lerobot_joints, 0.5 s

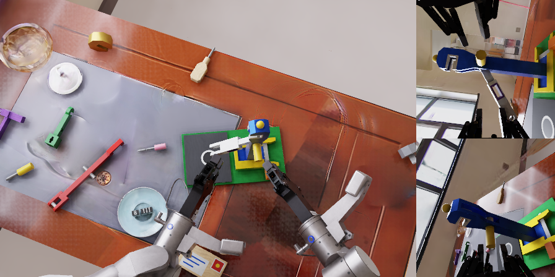R joints -13 13 1 -108 62 48 13, 420 -77 156, 60 76 -24, 22 -45 -87, 24. L joints 8 17 53 -89 60 38 35, 402 38 118, 99 -15 6, 3 -15 -99, 25. Camera 149 -37 1093, 29 11 -95, 35 -94 0
{"right_j1.pos": -12.9, "right_j2.pos": 13.5, "right_j3.pos": 0.6, "right_j4.pos": -107.5, "right_j5.pos": 62.3, "right_j6.pos": 48.1, "right_j7.pos": 12.9, "right_grip.pos": 34, "left_j1.pos": 7.9, "left_j2.pos": 17.0, "left_j3.pos": 53.3, "left_j4.pos": -89.0, "left_j5.pos": 59.8, "left_j6.pos": 38.1, "left_j7.pos": 35.3, "left_grip.pos": 36}

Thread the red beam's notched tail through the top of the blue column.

{"right_j1.pos": -13.0, "right_j2.pos": 15.1, "right_j3.pos": -0.5, "right_j4.pos": -107.5, "right_j5.pos": 64.2, "right_j6.pos": 46.7, "right_j7.pos": 12.2, "right_grip.pos": 34, "left_j1.pos": 2.8, "left_j2.pos": 61.3, "left_j3.pos": 56.7, "left_j4.pos": -113.2, "left_j5.pos": 67.4, "left_j6.pos": 26.6, "left_j7.pos": 7.0, "left_grip.pos": 34}
